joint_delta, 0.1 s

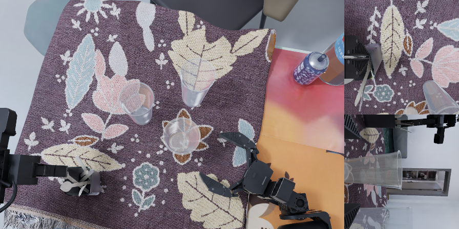R joints 18 -29 13 -98 -25 -21 57, 339 -55 85, 30 95 -1, 95 -30 1, 108. L joints 133 61 122 -148 153 38 37, 218 266 155, 10 -27 -96, 11 -95 28, 4. Camera 206 3 923, 24 5 -97, 19 -98 0

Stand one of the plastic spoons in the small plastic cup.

R500500500500500500500499 L472485557541577570527496
